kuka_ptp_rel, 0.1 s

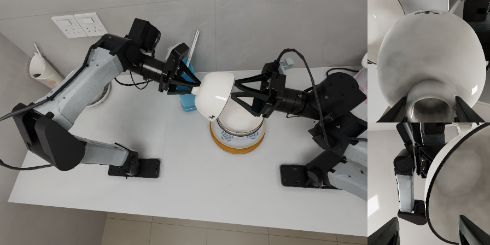R joints 39 42 23 26 -38 96, 151 -54 307, 22 97 10, 0 10 -100, 55. L joints -23 79 70 -62 67 -21, 188 63 274, -24 -90 -37, -9 -36 93, 41. Camera -114 -9 727, 39 18 -90, 8 -98 -16

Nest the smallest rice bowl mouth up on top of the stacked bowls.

R: PTP_REL {A1 0.42, A2 0.45, A3 0.02, A4 0.45, A5 0.45, A6 -0.03}
R: GRIP(55.7)
L: PTP_REL {A1 0.00, A2 -0.05, A3 -0.10, A4 0.10, A5 0.06, A6 0.00}
L: GRIP(0.0)
